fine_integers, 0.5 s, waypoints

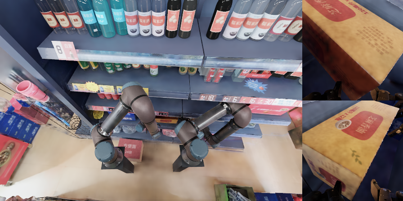R 428 -271 -501, 82 53 -21, -11 51 86, 55. L 467 -11 -498, 78 -38 -50, -8 73 -68, 54. Camera -196 -11 729, 55 1 -83, -2 -100 -2
42766,-27067,-50102,4751,18813,11460,5514,46728,-1114,-49842,-4866,21466,-7913,5423

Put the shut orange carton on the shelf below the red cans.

43249,-26784,-51014,4883,18440,11522,5386,47337,-1829,-50564,-5045,21083,-8073,5386
